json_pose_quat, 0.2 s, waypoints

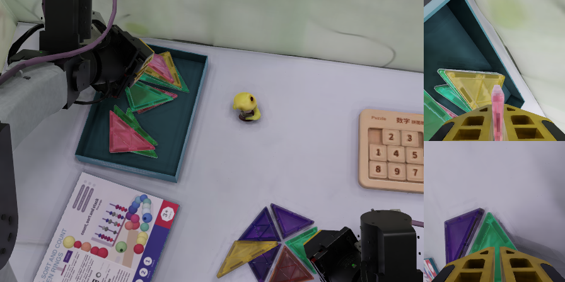R 203 -141 25, 44 37 -82, -56 -60 -58, 4. L 471 156 57, 53 -45 -72, 56 -45 70, 5. Camera 56 -2 817, 35 4 -94, 11 -99 0
{"right": {"position": [0.203, -0.141, 0.025], "rotation": [0.268, -0.883, 0.358, -0.143], "gripper": 0.004}, "left": {"position": [0.471, 0.156, 0.057], "rotation": [0.343, 0.837, 0.398, 0.155], "gripper": 0.005}}

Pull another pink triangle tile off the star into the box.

{"left": {"position": [0.469, 0.155, 0.056], "rotation": [0.344, 0.837, 0.397, 0.154], "gripper": 0.000}}
